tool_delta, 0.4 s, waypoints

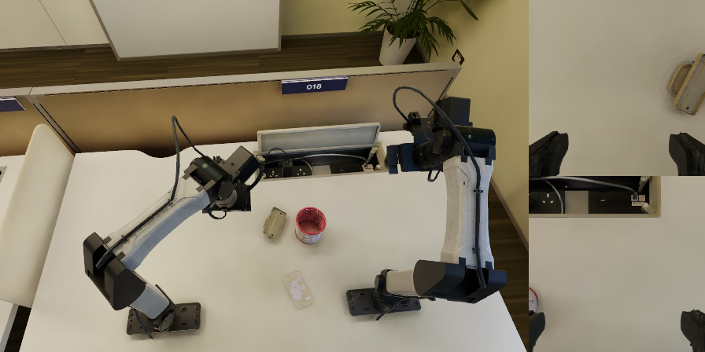R 354 659 458, -4 89 45, 100 1 7, 81. L -104 753 390, -2 95 30, 100 1 4, 62. Camera 969, -1 84 53, 100 1 0

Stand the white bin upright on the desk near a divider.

L490589527501496497495
